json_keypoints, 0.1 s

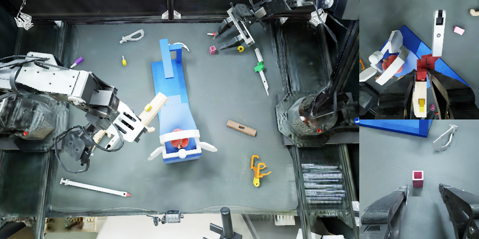R 303 -182 38, -35 79 -50, 91 41 2, 43. L -73 93 252, -11 -16 -98, 60 77 -20, 14. Camera -198 -18 812, 25 -1 -97, -2 -100 1
{"right": {"points": [344.7, -277.4, 97.2, 274.5, -194.9, 36.8, 331.6, -169.1, 38.2]}, "left": {"points": [-59.8, 112.8, 369.8, -62.9, 106.2, 248.8, -83.1, 80.2, 255.4]}}

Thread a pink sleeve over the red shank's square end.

{"right": {"points": [330.9, -274.3, 88.5, 262.1, -189.5, 29.5, 320.8, -164.9, 30.7]}, "left": {"points": [-60.1, 112.6, 369.8, -67.1, 100.8, 250.2, -79.1, 85.3, 254.1]}}
